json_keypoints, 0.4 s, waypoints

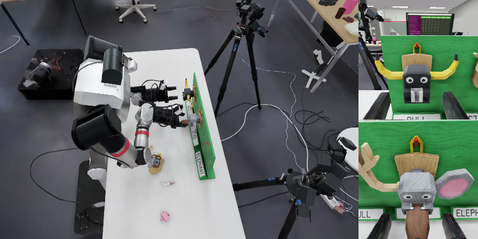R 346 39 210, 88 0 -47, 0 -100 -1, 67. L 325 245 221, 100 -1 3, -1 -100 1, 69. Camera 231 -695 1285, 7 57 -82, 99 -13 0
{"right": {"points": [239.4, 38.3, 265.9, 345.7, 82.3, 210.7, 345.5, -4.7, 209.4]}, "left": {"points": [204.9, 246.4, 217.4, 324.5, 201.1, 221.3, 325.2, 289.8, 220.2]}}

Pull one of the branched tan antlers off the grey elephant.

{"right": {"points": [271.3, 37.3, 248.2, 377.9, 81.7, 193.6, 378.1, -5.9, 192.9]}, "left": {"points": [204.9, 246.4, 217.4, 324.5, 200.8, 221.4, 325.2, 290.1, 220.1]}}
